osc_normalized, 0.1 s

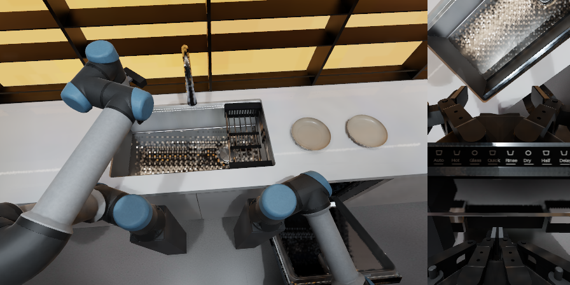R -365 -609 -427, 96 0 -27, 0 -100 0, 1. L 334 256 316, -1 3 -100, -65 -76 -1, 85. Camera -197 -16 1027, 48 -3 -87, -7 -100 0

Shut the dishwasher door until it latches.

[0.033, -0.001, -0.004, 0.000, 0.000, 0.000, 1.00, 0.000, 0.000, 0.000, 0.000, 0.000, 0.000, -1.00]
